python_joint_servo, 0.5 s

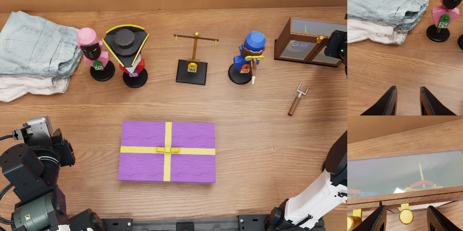R joints -24 113 88 -17 -7 -5, 505 -458 172, 71 -20 -67, -28 -96 -1, 37. L joints 25 34 33 -34 12 8, 234 321 205, 81 15 -57, 19 -98 1, 22. Camera 34 33 899, 33 -1 -94, -2 -100 0
right.servo_j([-0.422, 1.971, 1.528, -0.302, -0.115, -0.086])
right.gripper.move(0.037)
left.servo_j([0.442, 0.600, 0.579, -0.601, 0.202, 0.141])
left.gripper.move(0.022)

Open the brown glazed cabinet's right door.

right.gripper.move(0.022)
